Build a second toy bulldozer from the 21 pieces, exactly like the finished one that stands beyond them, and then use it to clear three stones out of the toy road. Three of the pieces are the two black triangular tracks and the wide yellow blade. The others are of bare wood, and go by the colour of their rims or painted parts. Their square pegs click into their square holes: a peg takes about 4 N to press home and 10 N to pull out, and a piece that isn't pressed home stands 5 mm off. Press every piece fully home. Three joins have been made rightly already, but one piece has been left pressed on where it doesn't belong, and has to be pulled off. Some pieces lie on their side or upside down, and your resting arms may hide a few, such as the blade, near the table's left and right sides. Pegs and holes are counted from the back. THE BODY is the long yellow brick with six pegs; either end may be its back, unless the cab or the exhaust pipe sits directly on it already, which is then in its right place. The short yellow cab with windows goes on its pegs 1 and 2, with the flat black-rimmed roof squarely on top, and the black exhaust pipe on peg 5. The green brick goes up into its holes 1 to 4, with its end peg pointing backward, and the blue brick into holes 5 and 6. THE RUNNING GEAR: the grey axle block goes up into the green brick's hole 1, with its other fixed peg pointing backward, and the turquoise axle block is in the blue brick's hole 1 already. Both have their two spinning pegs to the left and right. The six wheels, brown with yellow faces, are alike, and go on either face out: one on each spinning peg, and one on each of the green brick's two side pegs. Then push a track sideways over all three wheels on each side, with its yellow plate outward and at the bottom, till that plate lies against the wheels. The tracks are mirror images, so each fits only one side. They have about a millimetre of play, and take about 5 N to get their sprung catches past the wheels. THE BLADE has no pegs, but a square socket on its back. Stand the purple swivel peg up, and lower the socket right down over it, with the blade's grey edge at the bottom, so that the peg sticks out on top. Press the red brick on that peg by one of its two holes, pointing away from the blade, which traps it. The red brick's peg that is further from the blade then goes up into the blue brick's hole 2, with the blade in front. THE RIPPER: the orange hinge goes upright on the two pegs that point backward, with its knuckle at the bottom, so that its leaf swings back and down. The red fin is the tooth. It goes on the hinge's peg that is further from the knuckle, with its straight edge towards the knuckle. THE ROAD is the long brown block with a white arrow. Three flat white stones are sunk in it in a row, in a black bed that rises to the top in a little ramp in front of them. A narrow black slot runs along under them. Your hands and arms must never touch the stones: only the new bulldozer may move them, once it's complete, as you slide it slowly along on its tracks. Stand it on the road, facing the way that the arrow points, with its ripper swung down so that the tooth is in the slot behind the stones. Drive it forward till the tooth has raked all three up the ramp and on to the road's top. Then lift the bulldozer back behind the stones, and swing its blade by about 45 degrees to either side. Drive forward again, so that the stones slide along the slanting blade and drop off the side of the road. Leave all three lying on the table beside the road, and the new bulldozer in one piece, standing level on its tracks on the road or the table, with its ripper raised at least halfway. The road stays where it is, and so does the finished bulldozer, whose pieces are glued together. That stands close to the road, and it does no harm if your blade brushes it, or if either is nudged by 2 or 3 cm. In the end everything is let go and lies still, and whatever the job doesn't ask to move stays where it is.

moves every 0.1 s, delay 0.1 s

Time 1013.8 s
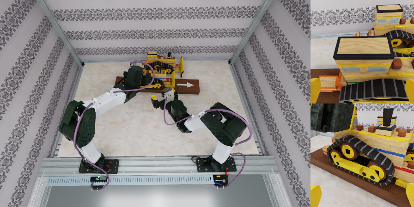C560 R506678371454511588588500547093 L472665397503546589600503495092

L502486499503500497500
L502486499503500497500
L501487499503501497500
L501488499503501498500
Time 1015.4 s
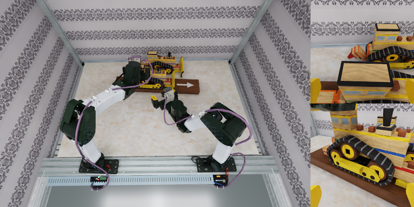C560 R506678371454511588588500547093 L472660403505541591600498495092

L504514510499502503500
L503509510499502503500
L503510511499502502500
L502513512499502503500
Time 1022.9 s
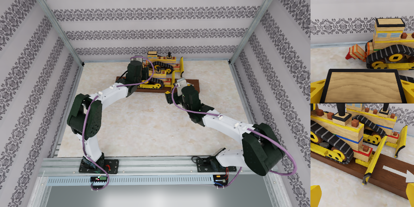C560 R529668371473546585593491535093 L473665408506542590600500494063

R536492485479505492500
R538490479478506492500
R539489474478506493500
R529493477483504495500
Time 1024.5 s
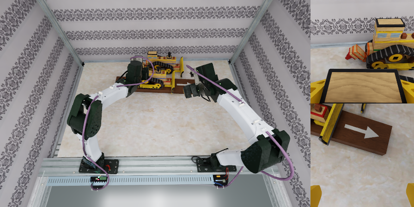C560 R553661366496582557596488524093 L473665408506542591600500494063

R508502499492502500500
R506503496494501500500
R503502494495501500500
R502501495496500500500
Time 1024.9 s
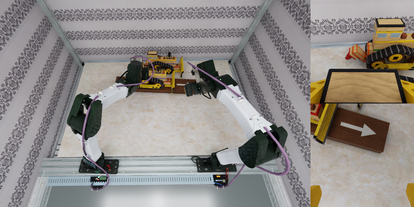C560 R554661367498584554597488523093 L473665408506542591600500494063

R502501495496500500500
R502500496497500501500
R502500496497500501500
R502500497497500501500
R502500497497500500500
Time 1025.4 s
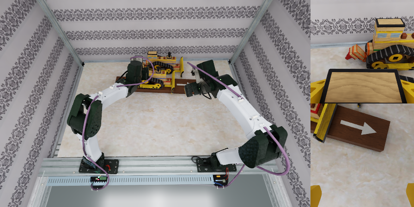C560 R554661367498584554597488523093 L473665408506542591600500494063

R502500497
R503500497
R502500497
R502500497497501500500
R502500497497501500500
R502500497497500501500
R502500497497500501500
R502500497497500501500
R502500497
R502500497
R502500497
R502500497
R502500497
R502500497
R502501498
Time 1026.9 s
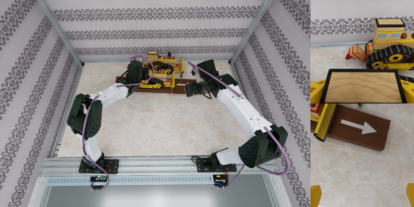C560 R554661367497585553597489523093 L473665408506542591600500494063

R501501498
hold
L508502498499501500490
L516505497498503500490
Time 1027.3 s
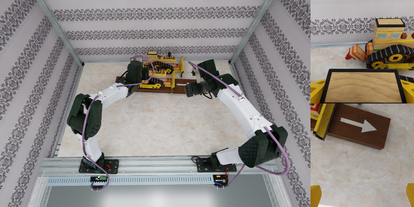C560 R555661366497586552597489523093 L473665408506542591600500494063

L523504496498504499490
L528503497498504499490
L535502496498505498490
L541502494498506498490
L541502492498506498490
L541502491498507498490
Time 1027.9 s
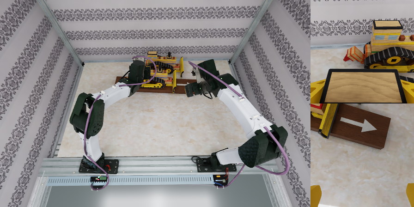C560 R555661366497586552597489523093 L476665409504541591600501496063

L542503491497507497490
L543503491497508497490
L545503490496508497490
L545503490496509497490
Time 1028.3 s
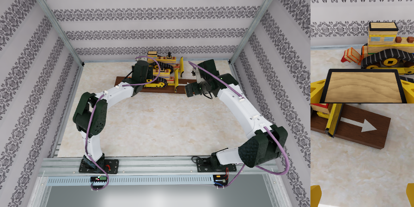C560 R555661366497586552597489523093 L479665410501540592600501498063

L546504489496509497490
L547504488496510496490
L548504488496510496490
L549504488496511496490
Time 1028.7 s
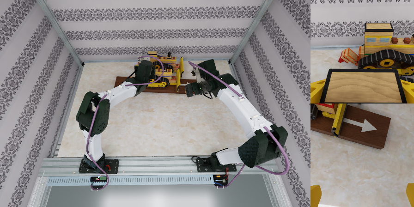C560 R555661366497586552597489523093 L483665410500540592600502500063

L550504487496511496490
L551504487496511496490
L552504486496512495490
L553505486495512495490
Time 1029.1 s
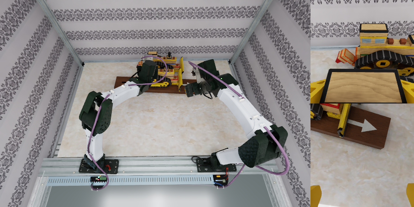C560 R555661366497586552597489523093 L486665410498539592600503501063

L554505486495512495490
L555505485495513494490
L556506485496513493490
L556507484495513493490
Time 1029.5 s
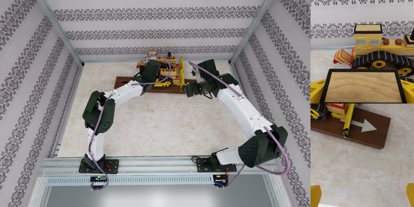C560 R555661366497586552597489523093 L489664410497540592600505502063

L558507484495513493490
L560507483495513492490
L559507483495513492490
L560507483495513492490
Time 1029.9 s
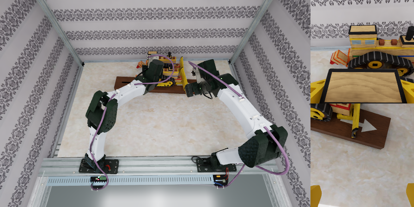C560 R555661366497586552597489523093 L493664410496540592600505502063

L560507482495514492490
L559507481495514492490
L558507481495513492490
L554507482495513493490
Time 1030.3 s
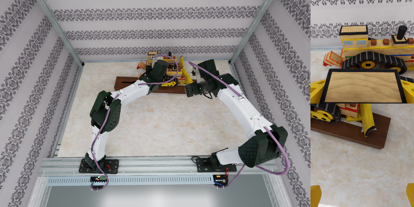C560 R555661366497586552597489523093 L499664410498540592600503501063

L549505482495512494490
L543504482495510496490
L540504483495509497490
L540504483495508498490
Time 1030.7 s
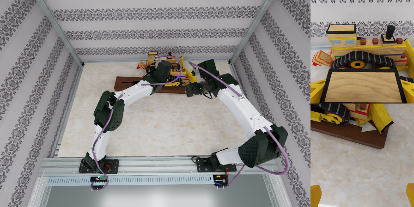C560 R555661366497586552597489523093 L504665411500540592600501499063

L539505483495507498490
L537505483495508498490
L534505482496508498490
L532505482496508497490
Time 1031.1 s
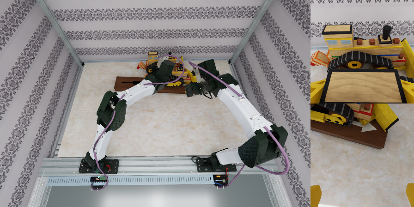C560 R555661366497586552597489523093 L506665411499540592600502500063

L532505482496508497490
L532505482496508497490
L532505482496508497490
L532505482496508497490
L532505483496508497490
L535505482496508497490
L535505483496508497490
L531505484495508497490
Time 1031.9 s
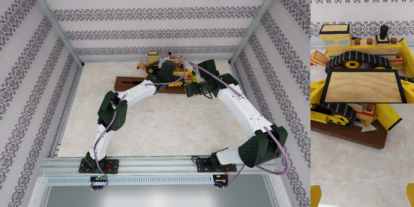C560 R555661366497586552597489523093 L508665410500540592600501500063

L530505485495508498490
L530505485495508498490
L529505485495507498490
L527505485496507498490
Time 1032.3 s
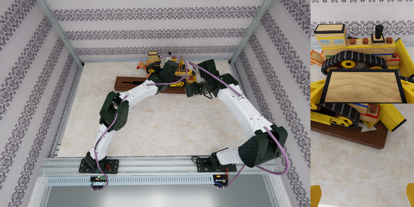C560 R555661366497586552597489523093 L511665410501540592600501499063

L524505485496507498490
L522505485496507498490
L522505485496507498490
L522505485496507498490
L522505485496507498490
L522505485496507498490
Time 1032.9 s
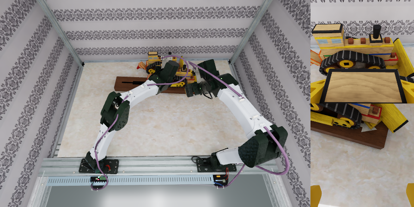C560 R555661366497586552597489523093 L511665410501540592600501499063

L521505486496507498490
L519504487496507499490
L515504490496506499490
L511503493497505499490
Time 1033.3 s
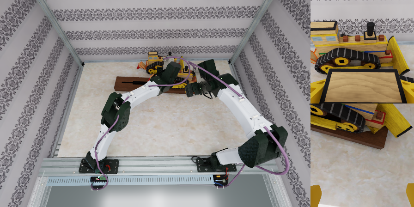C560 R555661366497586552597489523093 L515665408503541591600500497063

L509503495497504499490
L508504495497504499490
L507496495497504499490
L507489495497504499490
L506480496498503500490
L504471497
